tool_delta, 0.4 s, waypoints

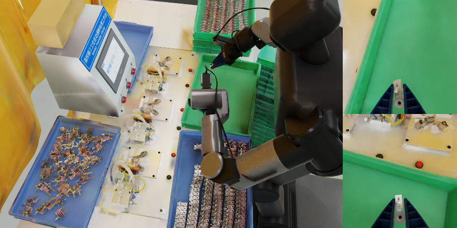R 191 1124 1106, -67 74 -5, -7 0 100, 12. L 129 1124 872, 0 82 57, 100 0 0, 12. Camera 1192, 0 80 59, 100 0 0

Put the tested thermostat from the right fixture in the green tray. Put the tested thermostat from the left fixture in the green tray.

R485500518500500500488 L488500519500500500488
